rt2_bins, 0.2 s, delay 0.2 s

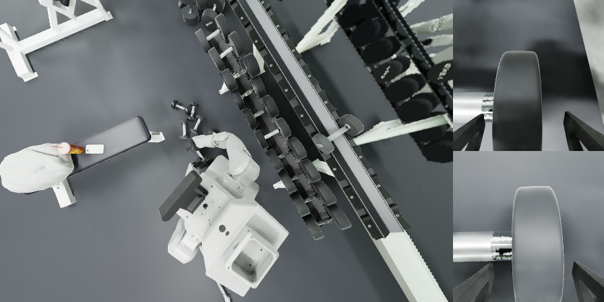R 447 -137 103, 5 21 -98, 96 -27 -1, 71. L 275 -73 102, -11 -41 -91, -97 25 1, 71. Base. Camera 96 -156 1708, 4 -10 -99, -77 -64 4

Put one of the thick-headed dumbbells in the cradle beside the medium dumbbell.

0 129 127 127 127 126 129 175 130 127 128 127 126 129 175 128 128 128
